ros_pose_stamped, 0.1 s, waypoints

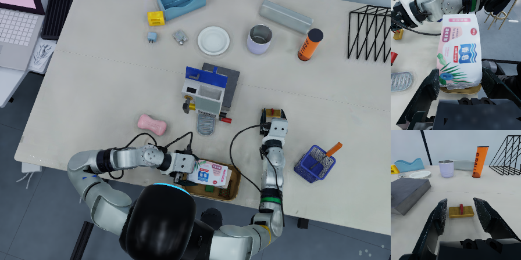R 427 -194 54, 97 17 -18, 17 -99 -2, 48. L 174 -16 91, 6 -80 -60, -100 -7 0, 60. Camera -1 -63 1130, 27 8 -96, 26 -96 0
right_pose: {position: {x: 0.4272, y: -0.1940, z: 0.0537}, orientation: {x: -0.766, y: -0.059, z: -0.638, w: 0.061}}
right_gripper: {position: 0.0484}
left_pose: {position: {x: 0.1737, y: -0.0164, z: 0.0908}, orientation: {x: 0.654, y: -0.609, z: 0.330, w: 0.306}}
left_gripper: {position: 0.0600}

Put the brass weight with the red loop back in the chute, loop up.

right_pose: {position: {x: 0.4272, y: -0.1940, z: 0.0537}, orientation: {x: -0.763, y: -0.062, z: -0.640, w: 0.058}}
right_gripper: {position: 0.0485}
left_pose: {position: {x: 0.1685, y: -0.0186, z: 0.0903}, orientation: {x: 0.649, y: -0.610, z: 0.330, w: 0.312}}
left_gripper: {position: 0.0471}
